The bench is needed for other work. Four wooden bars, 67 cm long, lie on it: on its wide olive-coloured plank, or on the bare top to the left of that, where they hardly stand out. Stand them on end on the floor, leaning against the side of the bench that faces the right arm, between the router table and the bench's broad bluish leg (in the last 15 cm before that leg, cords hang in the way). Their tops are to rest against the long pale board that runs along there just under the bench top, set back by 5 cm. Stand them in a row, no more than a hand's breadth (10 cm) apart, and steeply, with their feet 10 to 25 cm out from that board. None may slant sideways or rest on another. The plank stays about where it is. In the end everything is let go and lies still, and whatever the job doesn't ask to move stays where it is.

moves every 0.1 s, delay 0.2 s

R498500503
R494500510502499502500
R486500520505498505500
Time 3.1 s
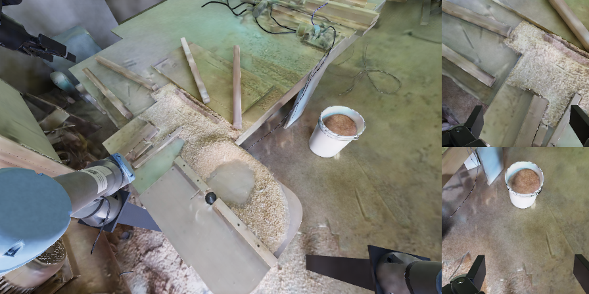C559 R657578318511589545597500478087 L369576385512588547598498479087

R479499530508497509500
R472499538510496511500
R468497544511495512500
R464496546513493513500
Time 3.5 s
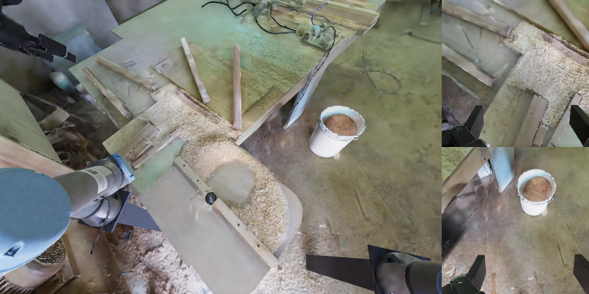C559 R651577326503585552598508481087 L369576385512588547598498479087

R461494547514492514500
R459492544515491514500
R458490541515490514500
R458489535515489514500
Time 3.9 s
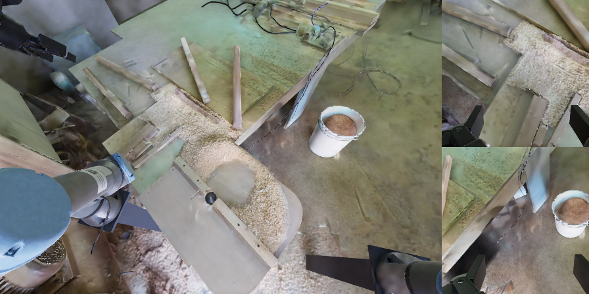C559 R636574345482572567595529494087 L369576385512588547598498479087

R460489530515489513500
R463489522514489512500
R466490516513489511500
R470491510512489509500
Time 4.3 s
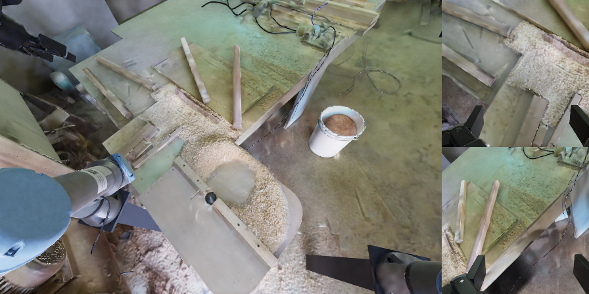C559 R623570356463556574590543512087 L369576385512588547598498479087

R475492506511490508500
R480494502509492506500
R485496500506494505500
R491499500504497502500
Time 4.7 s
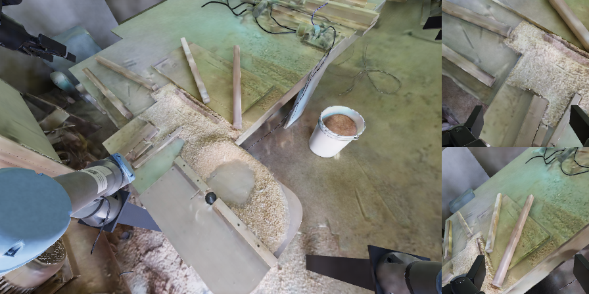C559 R611566359446537576580550533087 L369576385512588547598498479087

R496500500
hold
hold
hold
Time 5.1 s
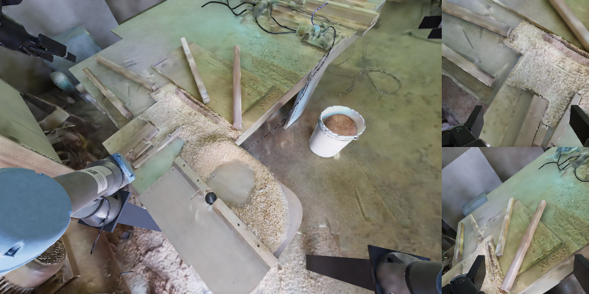C559 R609566359444534575579550537087 L369576385512588547598498479087

hold
L500499502
L500496507499500499500
L501492515498500499500
L502489524496499498500
L504487533495499497500
L507487543494499497500
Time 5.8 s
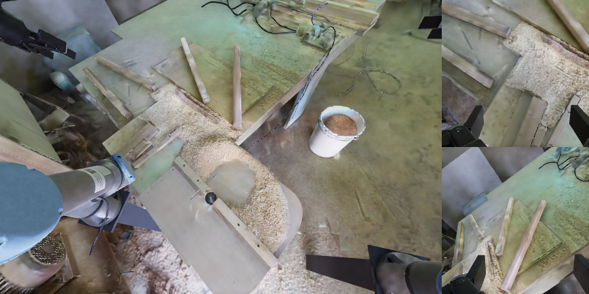C559 R609566359444534575579550537087 L369574389513589545598496479087

L511489552493499497500
L517493561492499497500
L525498569492498497500
L535507576491498498500
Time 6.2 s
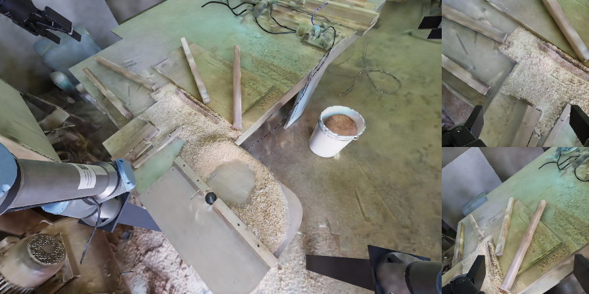C559 R609566359444534575579550537087 L373570407516591537598490482087

L546516581491498499500
L558526584491498500500
L572538583491498501500
L584548580492497502500
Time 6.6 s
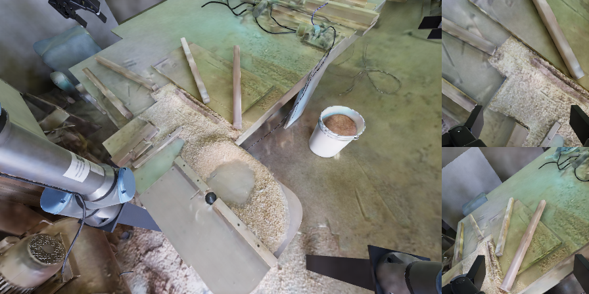C559 R609566359444534575579550537087 L386573432517594528598486485087

L596559573492497503500
L605568562493497503500
L612577550493498504500
L615584537494498504500
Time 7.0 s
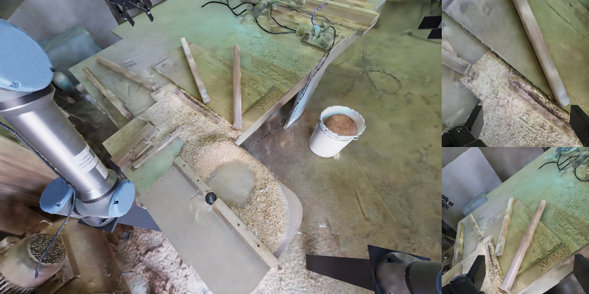C559 R609566359444534575579550537087 L422594463514598517599488490087

L615588523495498505500
L612589509496498505500
L606588499497498505500
L596584490498498504500
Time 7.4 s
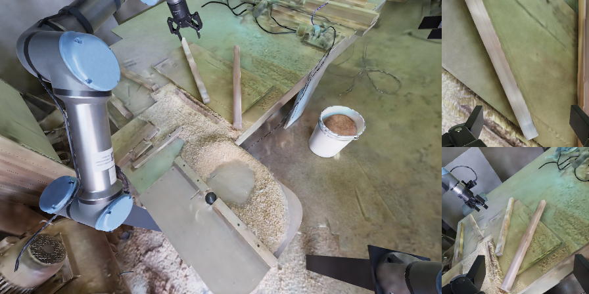C559 R609566359444534575579550537087 L459622473509599512599492493087

L584577483499498504500
L570567480499499503500
L556556480499499503500
L540542484
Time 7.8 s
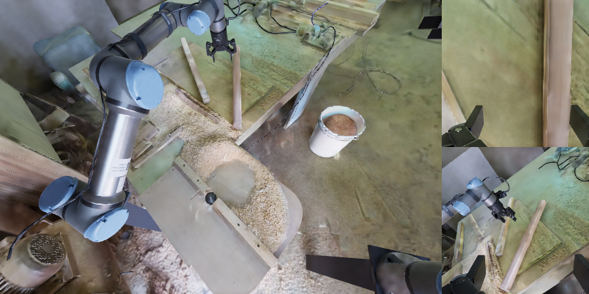C559 R609566359444534575579550537087 L494651469503600509600497495087

L525526489
L510512495
L503503499
hold
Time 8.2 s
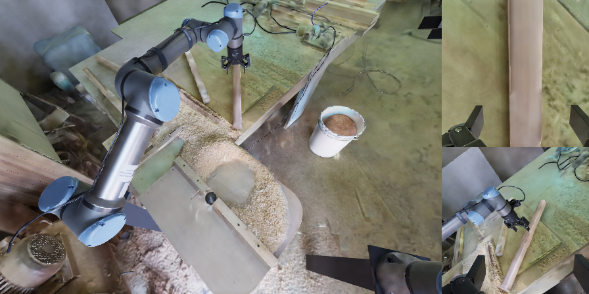C559 R609566359444534575579550537087 L507665464501600508600499496087

hold
hold
hold
L500507501
